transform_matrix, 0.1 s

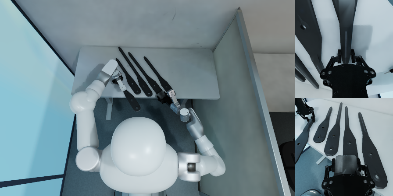R 492 -128 54, 72 56 -41, 61 -79 -1, 57. L 605 219 18, 13 -3 -99, -57 82 -10, 24. Camera -4 -19 1202, 38 0 -93, 5 -100 2
right matrix: 0.330 0.612 0.718 0.492 0.245 -0.790 0.562 -0.128 0.912 -0.010 -0.411 0.054; gripper: 0.057
left matrix: -0.813 -0.568 0.126 0.605 -0.576 0.817 -0.035 0.219 -0.083 -0.101 -0.991 0.018; gripper: 0.024

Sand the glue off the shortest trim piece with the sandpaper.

right matrix: 0.350 0.542 0.764 0.510 0.223 -0.841 0.494 -0.198 0.910 -0.002 -0.415 0.054; gripper: 0.040
left matrix: -0.812 -0.569 0.133 0.611 -0.577 0.816 -0.035 0.220 -0.089 -0.105 -0.990 0.017; gripper: 0.046
